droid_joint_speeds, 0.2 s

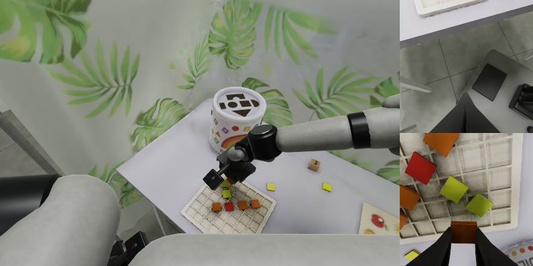R joints -61 33 -92 -103 -18 29 -56, 404 -47 58, 2 -1 -100, 78 63 1, 24. L joints 15 105 -57 -133 13 -17 8, 185 189 26, 38 -60 -71, -84 -54 0, 0. Torso joints 640. Base. Camera 66 58 619, 69 0 -72, 0 -100 0

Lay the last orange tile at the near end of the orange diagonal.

[0.20, -0.25, 0.00, -0.32, 0.27, 1.16, 0.04, 0.77, 0.00, 0.00, 0.00, 0.00, 0.00, 0.00, 0.00, 1.00, 0.000, 0.000, 0.000, 0.00]
